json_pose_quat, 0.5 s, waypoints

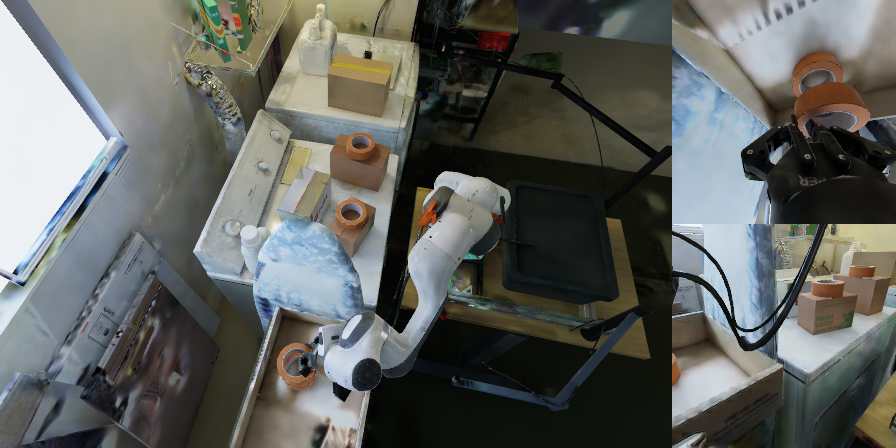R 426 627 156, 52 -21 -83, 37 93 0, 21. Camera 277 834 1257, 13 -50 -85, -97 -24 -1
{"arm": {"position": [0.426, 0.627, 0.156], "rotation": [0.289, 0.182, 0.938, -0.054], "gripper": 0.021}}

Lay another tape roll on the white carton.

{"arm": {"position": [0.250, 0.557, 0.222], "rotation": [0.153, 0.184, 0.970, -0.031], "gripper": 0.000}}
